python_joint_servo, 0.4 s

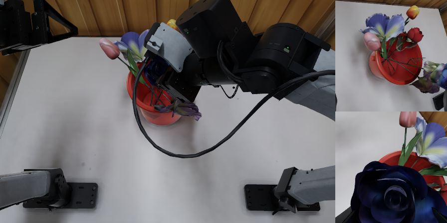R joints 58 81 90 -54 3 -11, 210 14 313, 42 58 -70, 89 -43 17, 55. L joints 1 74 107 -88 32 -4, 243 224 387, 49 -53 -69, -23 -84 48, 98. Camera -81 6 719, 44 1 -90, 1 -100 0
right.servo_j([1.020, 1.422, 1.579, -0.936, 0.058, -0.191])
right.gripper.move(0.055)
left.servo_j([0.018, 1.288, 1.865, -1.537, 0.566, -0.075])
left.gripper.move(0.098)

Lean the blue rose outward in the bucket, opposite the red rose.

right.servo_j([1.212, 1.685, 1.786, -1.060, 0.424, -0.048])
right.gripper.move(0.015)
